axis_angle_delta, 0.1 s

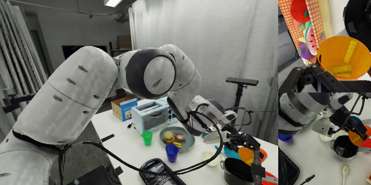R 734 -218 148, 23 -71 -66, 18 70 -69, 73. Camera 125 -281 602, 52 81 -28, 82 -56 -8

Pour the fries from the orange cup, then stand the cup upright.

position: -0.8 0.1 0.0; rotation: 0.12 -0.75 -0.65 12.4; gripper: 3.3
